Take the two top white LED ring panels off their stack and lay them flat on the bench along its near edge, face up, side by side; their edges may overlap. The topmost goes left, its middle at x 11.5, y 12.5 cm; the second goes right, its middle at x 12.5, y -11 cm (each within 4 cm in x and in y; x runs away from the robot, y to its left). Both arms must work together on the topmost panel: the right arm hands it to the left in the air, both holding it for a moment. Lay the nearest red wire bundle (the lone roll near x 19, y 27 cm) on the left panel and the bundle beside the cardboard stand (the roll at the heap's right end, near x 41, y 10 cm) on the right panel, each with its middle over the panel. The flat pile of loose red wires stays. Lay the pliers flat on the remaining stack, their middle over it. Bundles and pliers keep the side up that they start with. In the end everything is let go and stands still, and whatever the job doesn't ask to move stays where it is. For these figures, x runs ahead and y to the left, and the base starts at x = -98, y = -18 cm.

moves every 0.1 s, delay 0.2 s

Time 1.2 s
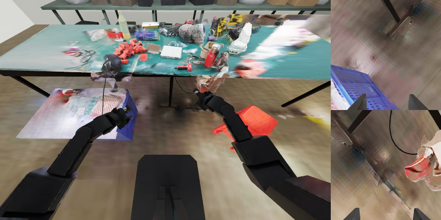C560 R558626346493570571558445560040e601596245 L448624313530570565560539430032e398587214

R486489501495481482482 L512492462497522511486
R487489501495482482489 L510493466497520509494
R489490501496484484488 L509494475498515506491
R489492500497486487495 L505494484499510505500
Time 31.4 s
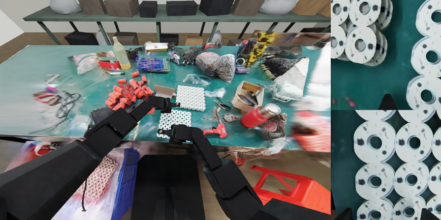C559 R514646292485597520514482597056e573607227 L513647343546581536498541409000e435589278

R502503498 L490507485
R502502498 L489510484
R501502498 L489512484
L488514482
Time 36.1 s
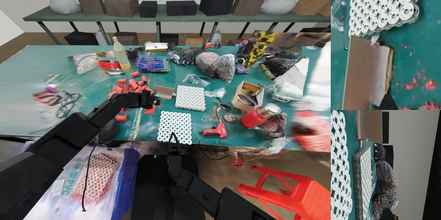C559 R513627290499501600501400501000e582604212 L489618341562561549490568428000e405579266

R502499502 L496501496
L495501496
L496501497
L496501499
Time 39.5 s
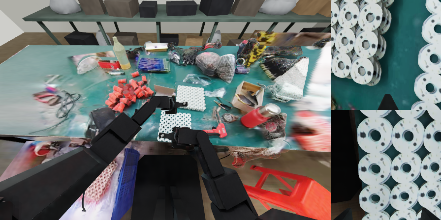C559 R516641286485597519509482598056e567608218 L520638338542583537502540408000e440593273

hold
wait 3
R499504500 L500508500
R499507500 L499517499
R499509498 L497524498
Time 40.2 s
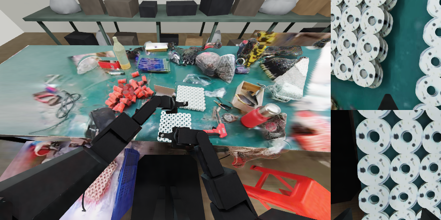C559 R516641286485597520510482598056e567608218 L521637338543582537503540408000e441593273

R500510498 L498526495
R500509497 L498522494
R501508497 L499516492
R504508498 L500513493
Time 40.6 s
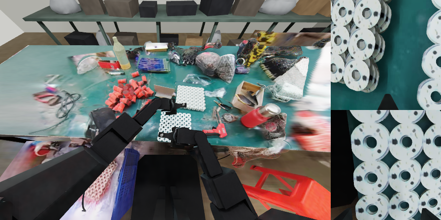C559 R515644287484597520511482598056e567608218 L520643339544582538504540409000e441593273

R505508498 L501513493
R506507497 L499513487
R505505497 L500510483
R504503497 L500509480
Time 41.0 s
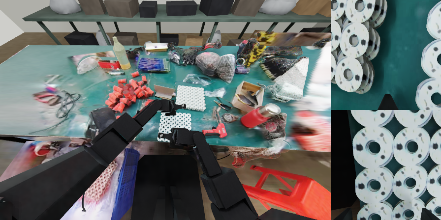C559 R514646287483597519511482598056e567608218 L519646339543582538504541409000e441593273

R505503498 L498508481
R505502498 L497510480
R505502498 L495512479
R505502498 L493515479
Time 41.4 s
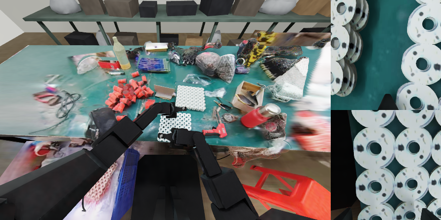C559 R514647286483597519511482598056e567608218 L521648335544581538505540409000e441595270

R504502499 L491517477
L491517478
R503501500 L490520475499502503500
R502500501 L490520477498502503500
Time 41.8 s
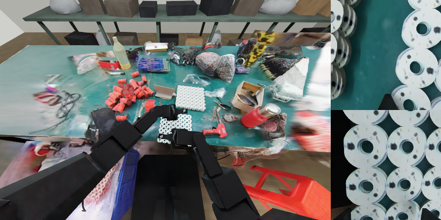C559 R515647286484597519510482598057e568608218 L522647332545580540505542409000e440597267

L490520478496502503500
L490520480496502504500
L490520481496502504500
L490520481496502504500
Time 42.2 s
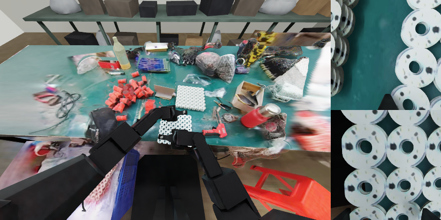C559 R515647285484597519509483598057e569608218 L522647331546579541506544410000e439597265

L490520481496502504500
L490520481496502504500
L490520481496502504500
R500498500 L490520481496502504500
R500495501 L490520481496502504500
R499493501 L490520481496502504500
R498490502 L489520482496501504500
R496484503504501501500 L489520482496501504500
R495480503507501501500 L490520482497501504500
R495483503506500501500 L489520482496501503500
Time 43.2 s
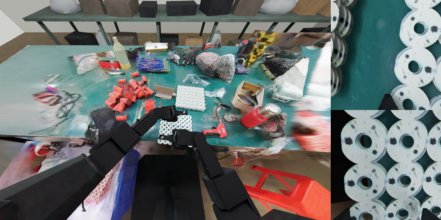C559 R517647285486597518509483598057e569608218 L522647331546579541505544410000e439597265

R495489503503500502500 L490520482496501503500
R495494503 L490520482496501504500
R495494503 L490520482496501504500
R495494503 L490520482496501504500
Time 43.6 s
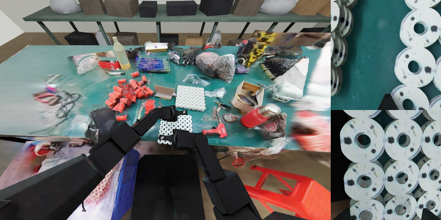C559 R517644285487597522509479597058e569608216 L522647331546579541505544410000e439597265

R495494503 L490520482496501504500
R496495503 L490520482496502504500
R496495503 L490520482496502503500
R496496502 L490520482496502503500
R496496503 L490520482496501504500
R496496503 L490520482496501504500
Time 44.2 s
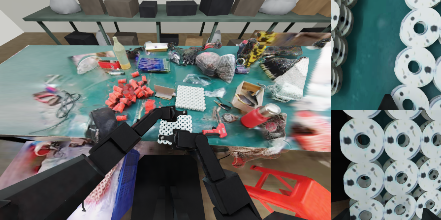C559 R517643285487597522509479597058e569608216 L522647331546579541505544410000e439597265

R496496503 L490520482496501504500
R496496502504500501500 L491520482496501504500
R497495501507500500500 L491520482496501504500
R500494499511500499500 L491520481496502504500
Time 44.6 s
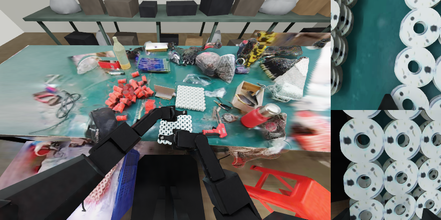C559 R516643285486596523510478597058e569608216 L521647331545579542506544410000e439597265

R503495498513499498500 L492520482496502503500
R505495495517499497492 L492519482496502503500
R504496494520499496492 L492519483496502504500
R505497494520499496486 L492518483496502504500
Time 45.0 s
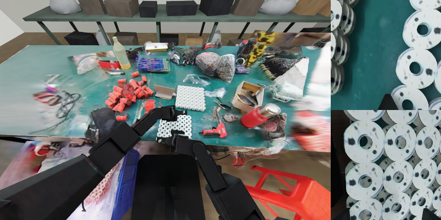C559 R514641285486591539510462592058e573607213 L521647331545579542506544411000e439597265

R505498497521499496491 L493517484496502504500
R505502498521499496485 L494515486496502504500
R504508494519498496491 L495514487496502503500
R504517493518499494486 L497510491496501503500
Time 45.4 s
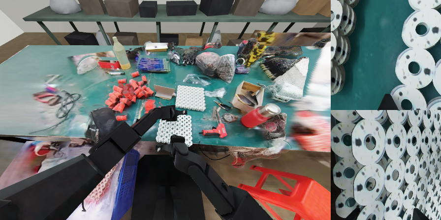C559 R514637286489573567510434574040e581604207 L521647331545579541505544410000e439597265

R503522491517498493491 L498507495497501503500
R501522488513498494483 L496489507498500502500
R502517486511498494489 L495471517
R501511486511498494489 L492457521
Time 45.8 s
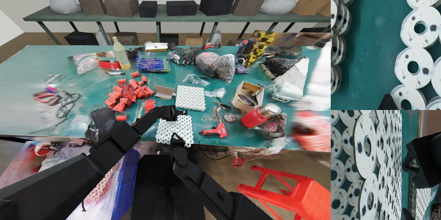C559 R515634290492546588509412547021e584603206 L521647330544581538503541409000e439597267

R501509487512498494495 L490448523503500499500
R502506489513499494491 L483452513505502498500
R502506489512499494500 L475459506507503498500
R501501492510499495500 L460471499513506498500
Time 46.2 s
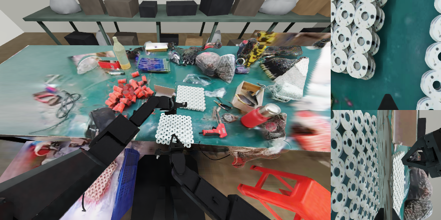C559 R514632289493524597506403525003e584603206 L519633336544583535502538408000e437594270

R501498494509499496500 L455477496519509496500
R501494495510499497500 L457486490519509497500
R501495495510499496499 L466494482515509498500
R501501497505499496499 L479498482510508499500
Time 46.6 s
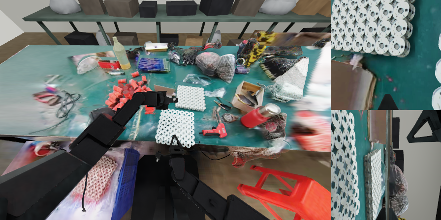C559 R514628287495506600503400507002e584603206 L506620338553570547498556417000e423590268

R501507499500499497499 L484497488507505500500
R501507498 L491499492504503500500
R501507498 L495503492
R501507498 L496505493
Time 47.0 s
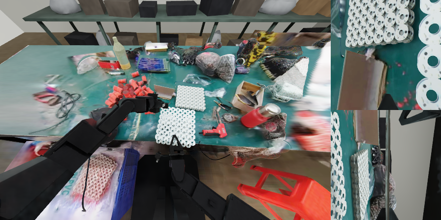C559 R514625287495499600501400499002e584603207 L498617335559561552494568427000e412586263

R501507498 L496505494
R501505498 L496505494
R502503499 L496505494
R502501500 L496504495
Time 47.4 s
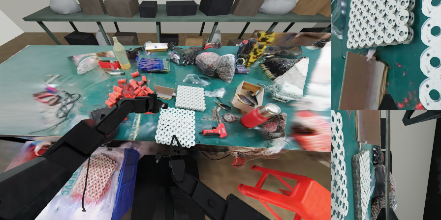C559 R514626286494500600501400500002e584603207 L498617335560561552494568427000e411586262

L498501498
hold
hold
hold
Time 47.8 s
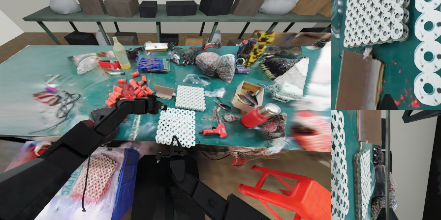C559 R514627286494500600500400500002e585603207 L497618334560562551493568427000e409586261

hold
R499500501500497500499 L493500495502501500514
R499500502500495500499 L486500491505501499507
R500499504500493500499 L475501483508502499508
R500498505500492501499 L470501478510504498500
R499496506501489501499 L462500470514505497512
R498493508501486501499 L455500467517506496510
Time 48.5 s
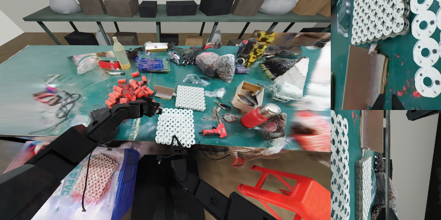C559 R514628287486501599498400501002e588602209 L491617330562554556493575435008e402583254

R498493509501485501499 L453504461516506496515
R499492510501485501499 L454505465516505497511
R497492510501483501499 L468509465516504497512
R497491510501481501499 L478516464517504497507
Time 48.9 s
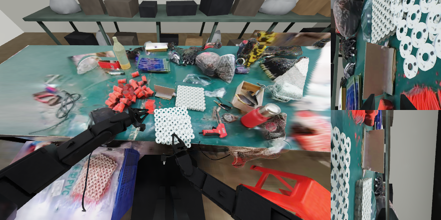C559 R513628289466502594498400501002e596600216 L476615316572533561493591459024e388575236

R497491512501479501499 L496527458516504496506
R497491512502478501499 L507533458516503496500
R497492510502483501499 L520528471512502494500
R499496509501488500499 L523525485507501496500
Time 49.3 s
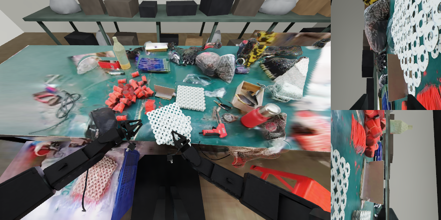C559 R511628292443502582498400502002e604596226 L470616301579513560494599486033e385573224

R498499503499493501499 L523515504503500499500
R501501501500497500499 L523509517
L527499524
L529497525502499498500
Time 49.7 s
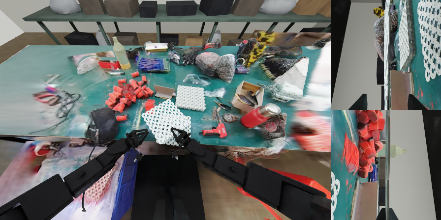C559 R510625296427500568500400499002e608593235 L479625293581502558498600498034e395583219

L519499516501499498465
L509500508500499499465
L501502504500499500480
L501500504
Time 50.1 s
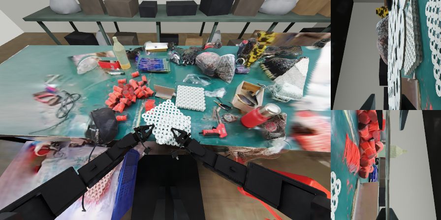C559 R510625296427500568500400499002e609593235 L487624299581501558500600499011e400588223

L501501504
L501501504
L501500504
L501499504
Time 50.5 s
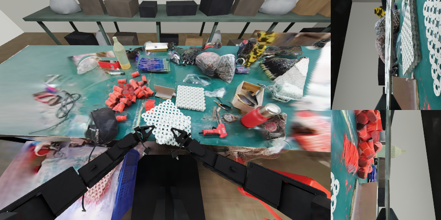C559 R510625296427499568500400499002e609593235 L487625299581501558499600499002e400588223

L501499504
L501499503
L501499502
L501498501
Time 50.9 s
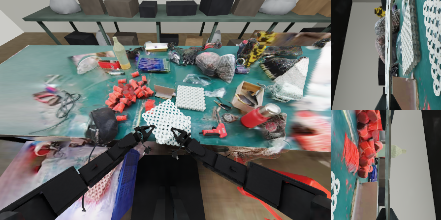C559 R510625296427500568500400499002e609593235 L487625299581501558499600500002e401589224

L501498501
L501498501
R499500499500500500533
R499500499500500500533
R499500500500500501524
R499499500500500500506 L499501498
L499501498
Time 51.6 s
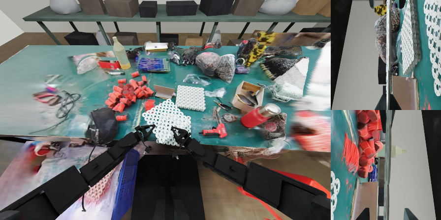C559 R510625296427499568500400499030e609593235 L487625300581501559499600499002e401589224

L499501498
L499501498
L498502498
L498501499
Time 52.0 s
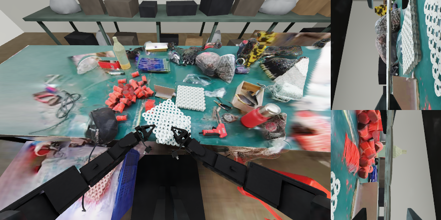C559 R510625296427500568500400499033e610592234 L487625300581501559500600500002e401589224

R516500484
R533500469
R546505468495502499500 L488502494500489500499
R547505477491505499500 L477504489500478500499
R542496505486510501510 L473506479498475499499
R541491525482513502510 L477502480499476498499
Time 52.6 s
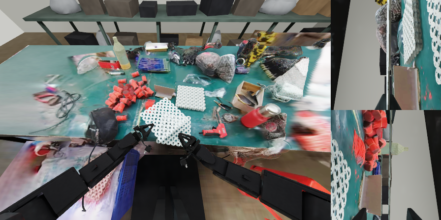C559 R522626287428503569499400503033e617586229 L483625301573501568498600501002e402589221

R540487533482513502512 L478497487501475498499
R539486534482514502508 L476498487501475498499
R539484537483514502510 L476503485500475498499
R539484537483514502506 L476508485500475498499
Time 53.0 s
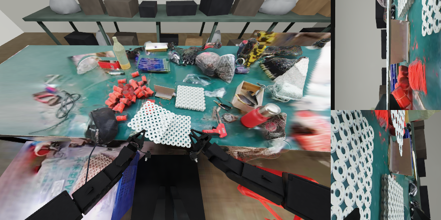C559 R539629293442525577505406534046e627577228 L471628293544502590498600499002e405589204

R539485537484513501500 L483513489496482499499
R540486537483514501500 L489519493491488501499
R541487539483514501500 L493519496487494503499
R540487540483514501500 L498516499485498501499
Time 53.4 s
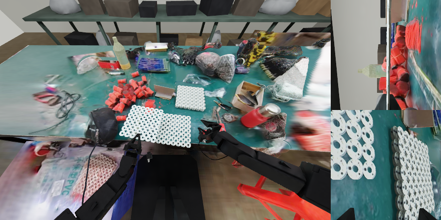C559 R555628305458549576517422560052e633568233 L464631289517505598499600496002e412590193

R542490540483514500500 L502504501488500500514
R545492540483515500500 L503497503491500501513
R551497541482516499500 L499502502487500502521
R552499542482516499500 L499505503484501501513
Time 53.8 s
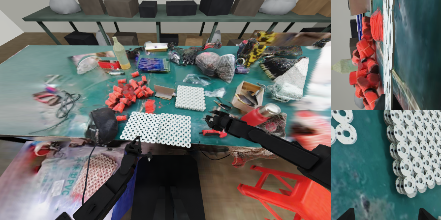C559 R568627317469571564532445577052e636562240 L462639288512526596496597474008e412589192

R552501542481517499500 L499498499490501501507
R551504542481517499500 L499493493495501501500
R544508541481517501500 L499495488495501501500
R543512540480518502500 L497498485495500501500
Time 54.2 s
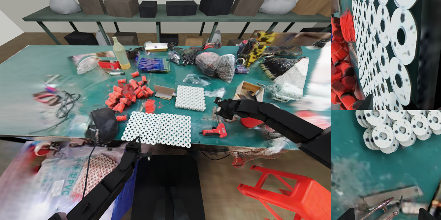C559 R587628330482588543548469582052e636558249 L462643287511545589494589456024e409587192

R540512535482517501500 L496500483494500501500
R537512530484515500500 L497500484493501500500
R525511519488510501500 L497497491497501500500
R517509514491508501500 L498496497
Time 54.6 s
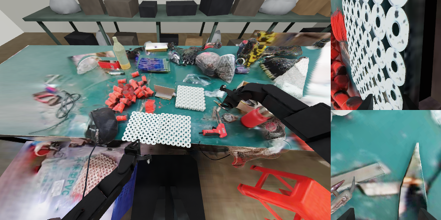C559 R602630343488597522564491576052e630559263 L462643281511552585493585448024e408585190

R508505506495505501500 L498499499
R502503504499503501500 L499499499
R497501501 L498499499
R497501501 L498499499
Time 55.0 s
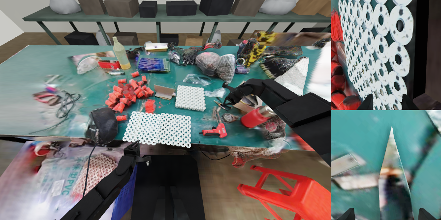C559 R608633347489599513571499571052e626558271 L462643280511554584493584447024e407584190

R496500501 L498499499
R497501501
R496501501
R498501501
hold
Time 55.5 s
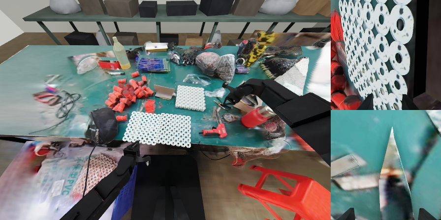C559 R608633347489599513571499571052e626558271 L461643280511554584493584447024e406584190

hold
hold
hold
L500494500
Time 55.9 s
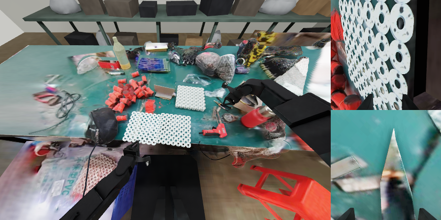C559 R608633348488599512571499571052e625558272 L461643280511554584493584447024e406584190

L499487500498500500500
L498476501497500499505
L497467503499500498505
L487467519492499496524
L477472532483499495522
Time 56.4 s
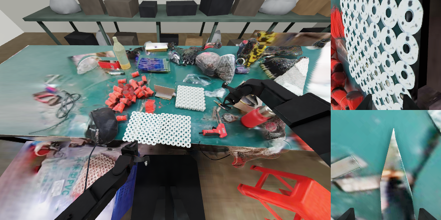C559 R608633347488599512571499571052e625558272 L460638279511557581493582443027e403582191

L468467553486499497522
L466468560487498496511
L465483554484498496506
L459493554482497498500
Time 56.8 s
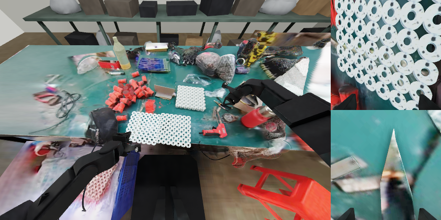C559 R608633347488599512571499571052e625558272 L452630287516578561500561421055e396579201

L455504554479495498500
L456507553478494497500
L460511545479494497500
L463513539482495498500e489477558
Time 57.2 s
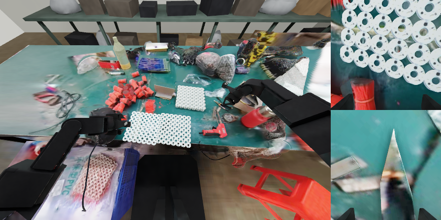C559 R608633347488599512571499571052e625558272 L440626305522591536504536407058e392580224

L476514524485497497500e487474543
L478512515489498501500
L490507508494498500500
L499505502497499499500e499496508
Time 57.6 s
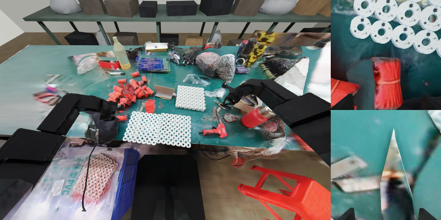C559 R608633347488599512571499571052e625558272 L429629318524595518509516402058e389574244

L503502501e499497504
L501500502
L500499503
L500499503
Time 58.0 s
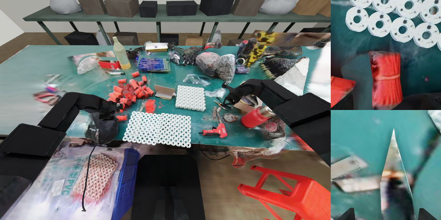C559 R608633347488599512571499571052e625558272 L427631318524596514509512401058e388573247

hold
hold
hold
hold
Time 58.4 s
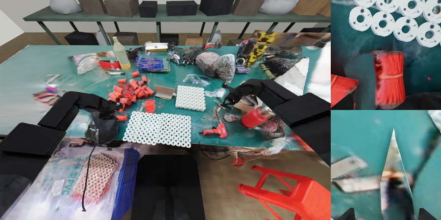C559 R608633347488599512571499571052e625558272 L427630319524596514510512401058e388572247

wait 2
R500501500498496498500 L501501501499499501500
R500502500497493496500 L502502501498499502500
R501502504497490493505 L503504502497499504500
R501503503496486492505 L506506502496499504500e499492513
R502505503495482490506 L508508502495499505500e500492517
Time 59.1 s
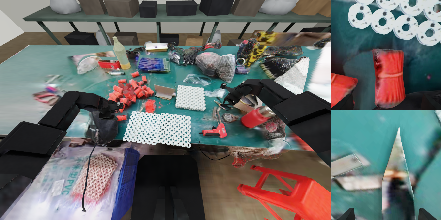C559 R608634347491599509566499576053e624558274 L426631319522597512511510401058e388572249

R503506503493479488500 L505509500494500508500
R502506504493479487506 L502509501494498508500
R502506505493479487505 L508509502494498506500
R502513502495485491500 L513515502496500504500
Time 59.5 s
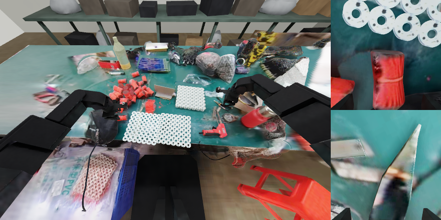C559 R608637347505600500541498591059e619555283 L427633320512599506513504401058e389570254

R505519501497492494500 L515520502497501501500
R508521497498497497500 L510522500
R510519497 L507521501
R509511500 L507515500
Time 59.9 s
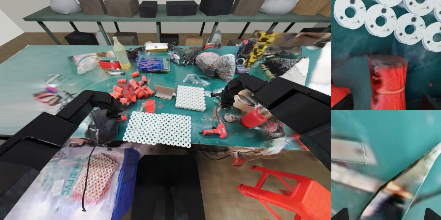C559 R608644348515599497522500598062e611553291 L429638321506600501514500401058e392571258

R505505500 L508511499
R503501502 L507510499
R502503501 L508510498e503501503
R502503500 L508507498e502501503
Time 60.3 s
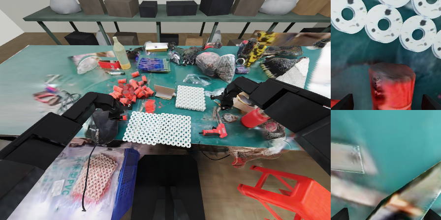C559 R610648347516599496523501597062e608554293 L429643321506600501515500401058e394573259

R502502500 L505503498
L503500502
R502501500 L503500502
R501502499 L503500502
